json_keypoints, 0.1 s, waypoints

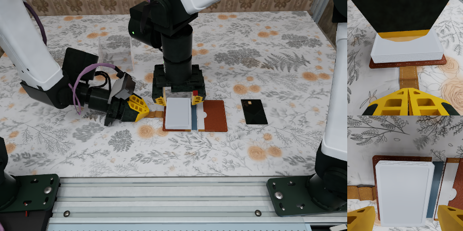R 218 -36 50, 3 -2 -100, 2 -100 2, 63. L 216 53 13, -3 -93 -37, -100 5 -3, 0. Camera -161 -33 457, 63 2 -77, 0 -100 -2
{"right": {"points": [214.2, -33.6, 170.0, 216.8, 5.7, 49.3, 218.5, -77.0, 50.8]}, "left": {"points": [220.5, 164.2, 57.1, 206.4, 53.2, 12.6, 226.4, 52.2, 13.3]}}

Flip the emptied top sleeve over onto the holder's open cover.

{"right": {"points": [211.1, -1.6, 161.0, 212.6, 34.4, 40.6, 211.5, -40.0, 41.3]}, "left": {"points": [214.9, 167.6, 53.3, 200.2, 58.7, 4.1, 220.2, 58.0, 3.7]}}
